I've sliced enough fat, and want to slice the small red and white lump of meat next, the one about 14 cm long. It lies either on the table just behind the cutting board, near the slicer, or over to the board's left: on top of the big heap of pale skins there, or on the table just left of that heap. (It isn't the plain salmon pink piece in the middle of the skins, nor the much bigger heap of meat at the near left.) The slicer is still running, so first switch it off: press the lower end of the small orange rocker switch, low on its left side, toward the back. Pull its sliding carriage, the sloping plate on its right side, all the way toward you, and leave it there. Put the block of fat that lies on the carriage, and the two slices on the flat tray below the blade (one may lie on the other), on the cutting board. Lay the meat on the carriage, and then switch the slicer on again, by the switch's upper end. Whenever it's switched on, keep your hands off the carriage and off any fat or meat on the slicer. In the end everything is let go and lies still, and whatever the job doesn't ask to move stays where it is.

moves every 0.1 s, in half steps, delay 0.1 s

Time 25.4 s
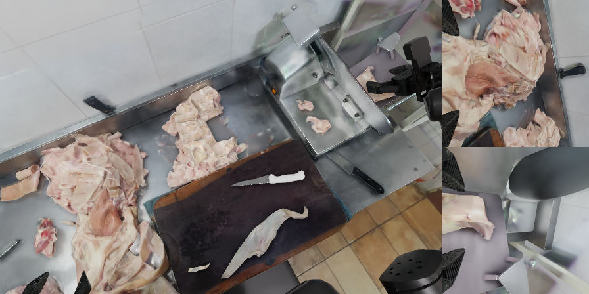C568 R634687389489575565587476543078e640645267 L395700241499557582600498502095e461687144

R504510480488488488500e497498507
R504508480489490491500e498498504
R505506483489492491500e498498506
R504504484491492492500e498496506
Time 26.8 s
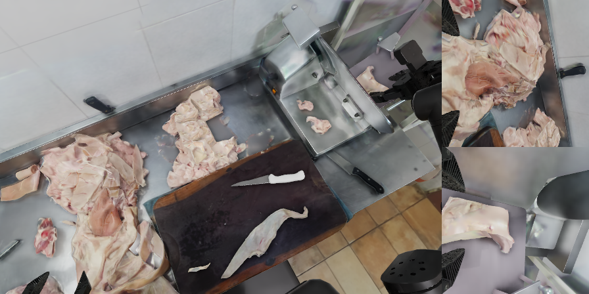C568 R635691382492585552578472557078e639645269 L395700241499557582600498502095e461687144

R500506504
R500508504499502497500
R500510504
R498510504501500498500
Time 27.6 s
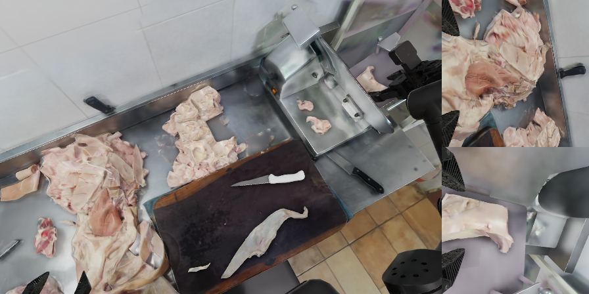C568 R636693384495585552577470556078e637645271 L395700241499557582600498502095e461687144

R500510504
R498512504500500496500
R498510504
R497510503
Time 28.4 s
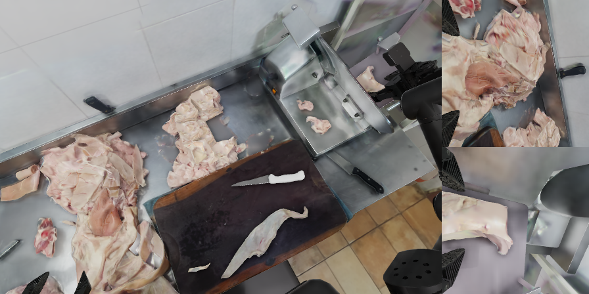C568 R636696385498585552576468556078e636646272 L395700241499557582600498502095e461687144

R499510506
R498510504499500497500
R499510502
R500510504500500496500
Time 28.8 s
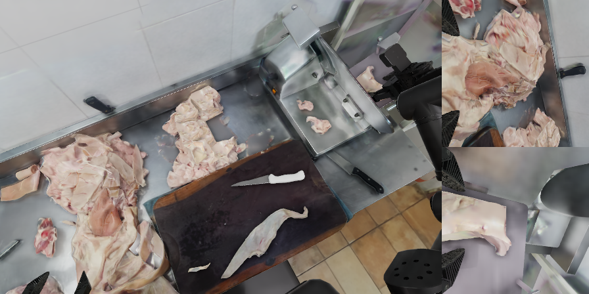C568 R636697386499585553576466556078e635647272 L395700241499557582600498502095e461687144

R500512504
R500512504
R501506503
hold
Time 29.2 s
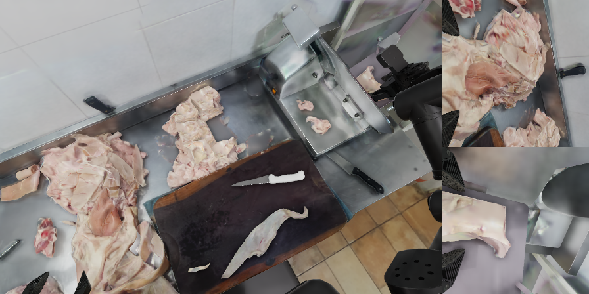C568 R635699387500585553575465556078e634647273 L395700241499557582600498502095e461687144

hold
hold
R502504501503500493460
R504506502508500486460
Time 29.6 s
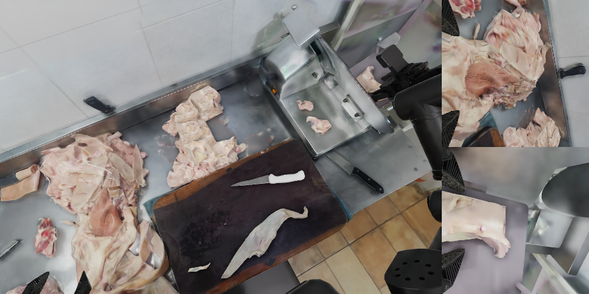C568 R635699387501585553575464556076e634648273 L395700241499557582600498502095e461687144

R506506501506500492460
R510504498502502496460
R510504498499502497460
R510504498499502497460
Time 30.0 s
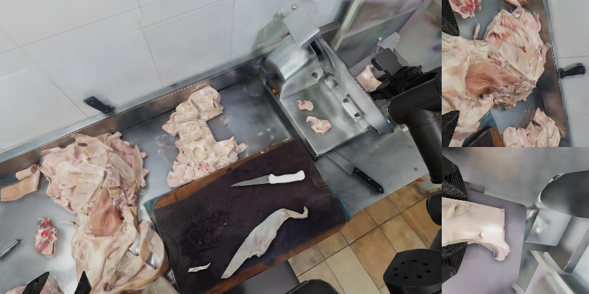C568 R635699388504583556573459555059e634649272 L395700241499557582600498502095e461687144

R510504498
R510504498
R506482496
R502462494
R489420500502498501490
R476390505506494502490
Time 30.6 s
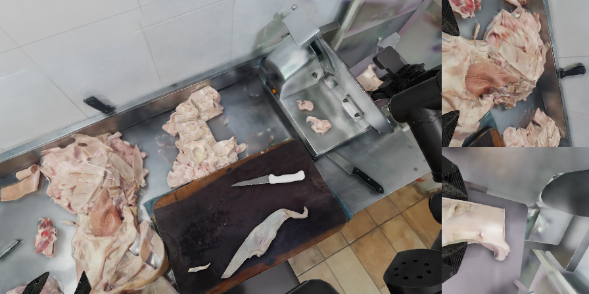C568 R634693386504584555573460556059e635646273 L395700241499557582600498502095e461687144

R469380522509488504490
R464386535513482505490
R461388540514480508490
R460390537514480508490
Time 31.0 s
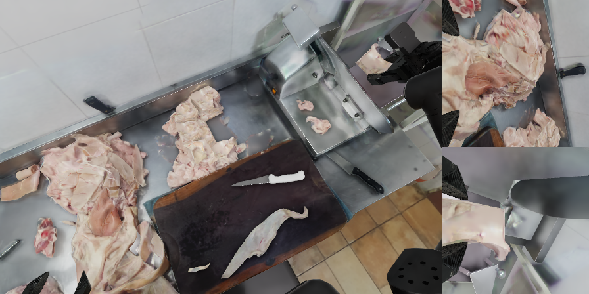C568 R626671392493579560568459561059e636638275 L395700241499557582600498502095e461687144

R452392532514480508490
R444394529513480510490
R433402519512482507490
R421408512512484507490
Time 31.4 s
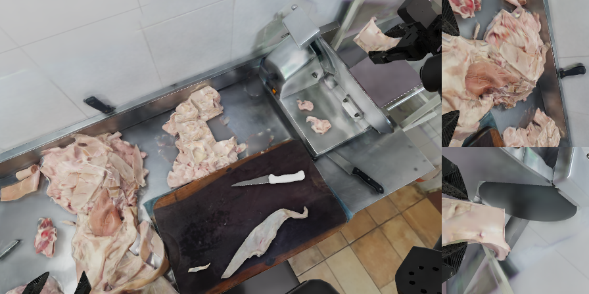C568 R616654396481574564561458567059e634633279 L395700241499557582600498502095e461687144

R404420501509484508490
R401428493509486508490
R427450493507490505490
R456470496504494502490
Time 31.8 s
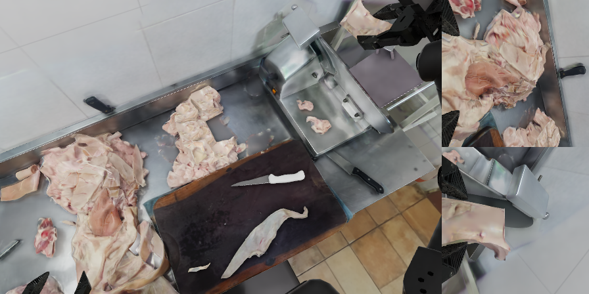C568 R597639396470569566556457570059e630631283 L395700241499557582600498502095e461687144

R473480497
R471482496504496502490
R471482496504496502490
R472482495501496503490
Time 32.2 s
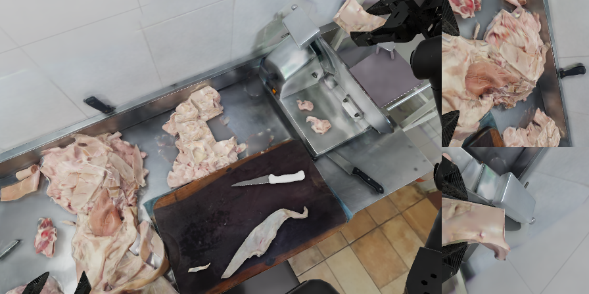C568 R593636396469568567555456571059e628631284 L395700241499557582600498502095e461687144

R471482496501496503490
R473482497
R476486496502496501490
R476486496
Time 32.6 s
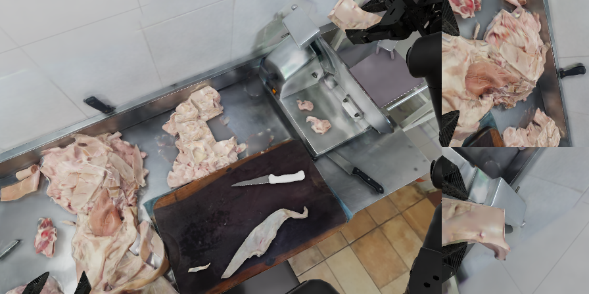C568 R587633395467567566554456572059e626630286 L395700241499557582600498502095e461687144

R480488496502498501490
R480488496
R484488497502498501490
R484490497
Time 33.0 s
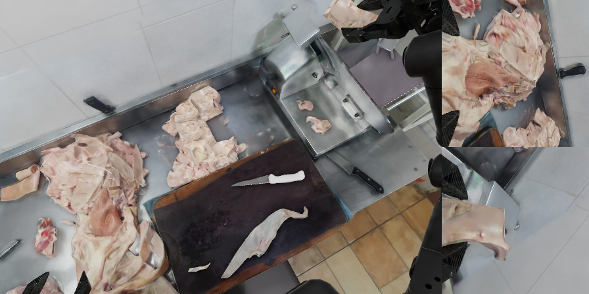C568 R584631394466567566554456572059e625630287 L395700241499557582600498502095e461687144

R486490498502498501490
R486492498
R488492497
R488494497502498501490
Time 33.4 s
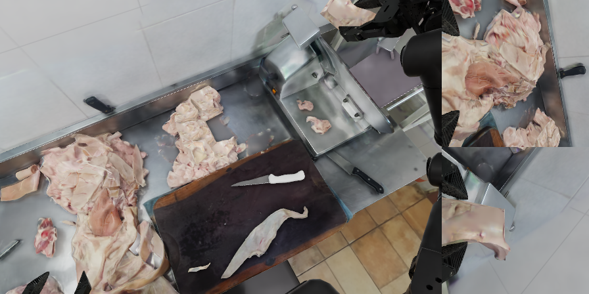C568 R582630394465566567553455572059e624630287 L395700241499557582600498502095e461687144

R490492498
R490494498
R490494498
R490494498500498500490
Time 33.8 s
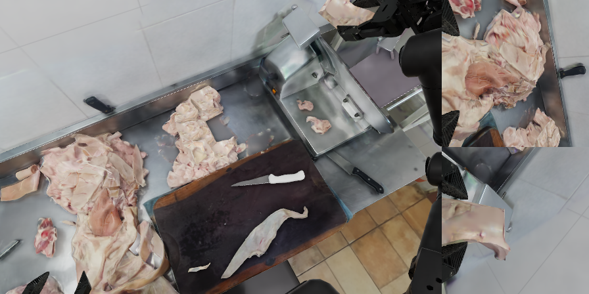C568 R580629394465565567553455572059e624630288 L395700241499557582600498502095e461687144

R490492498
R491492501502498501490
R492494499
R492494499
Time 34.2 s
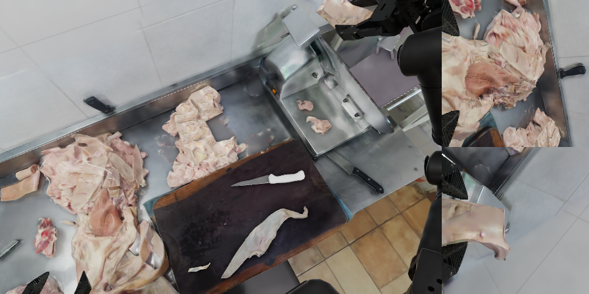C568 R579628393464565567552455572059e623629288 L395700241499557582600498502095e461687144

R490494498
R490494498
R494496499
R496496498
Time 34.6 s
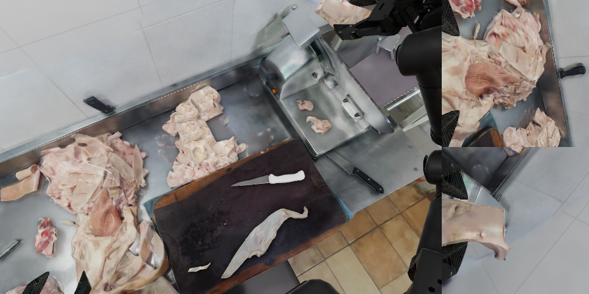C568 R577627393464565567552455572059e623629289 L395700241499557582600498502095e461687144

hold
hold
R494502499500498500490e500500500
R478510500501494498490e500502500
R455522498502488494490e500502500
